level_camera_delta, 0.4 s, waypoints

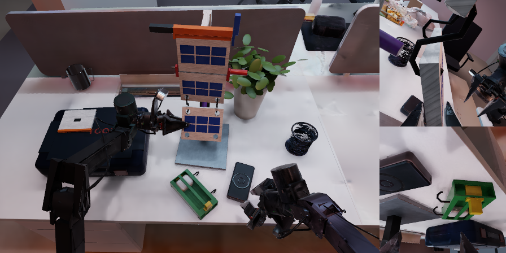R 147 696 268, -43 82 38, -66 1 -75, 48. L -33 591 471, 100 -1 -9, -8 -58 -81, 11. Camera 815, -3 79 61, 100 3 0

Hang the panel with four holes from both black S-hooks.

R500500500500500500501 L502512521527499497489
